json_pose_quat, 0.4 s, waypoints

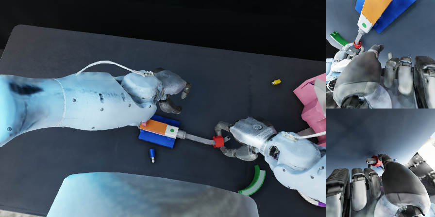R 366 -179 33, -4 36 -93, -99 -14 -1, 30, tips -53 -74 198, -51 -111 199, -27 -76 98, -7 -80 92, 11 -87 83. L 473 -54 61, -11 -24 -96, 97 -23 -5, 28, tips -48 78 196, -47 114 196, -22 76 100, -3 78 94, 16 85 83. Camera 201 -15 773, 33 2 -94, 5 -100 0
{"right": {"position": [0.366, -0.179, 0.033], "rotation": [0.126, -0.743, 0.643, 0.138], "gripper": 0.030, "thumb": [-0.053, -0.074, 0.198], "index": [-0.051, -0.111, 0.199], "middle": [-0.027, -0.076, 0.098], "ring": [-0.007, -0.080, 0.092], "little": [0.011, -0.087, 0.083]}, "left": {"position": [0.473, -0.054, 0.061], "rotation": [0.059, 0.776, 0.617, -0.118], "gripper": 0.028, "thumb": [-0.048, 0.078, 0.196], "index": [-0.047, 0.114, 0.196], "middle": [-0.022, 0.076, 0.100], "ring": [-0.003, 0.078, 0.094], "little": [0.016, 0.085, 0.083]}}

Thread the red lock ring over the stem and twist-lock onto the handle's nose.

{"right": {"position": [0.360, -0.156, 0.034], "rotation": [0.144, -0.645, 0.740, 0.122], "gripper": 0.000}, "left": {"rotation": [0.060, 0.776, 0.617, -0.118], "gripper": 0.030, "thumb": [-0.047, 0.078, 0.196], "index": [-0.046, 0.114, 0.196]}}
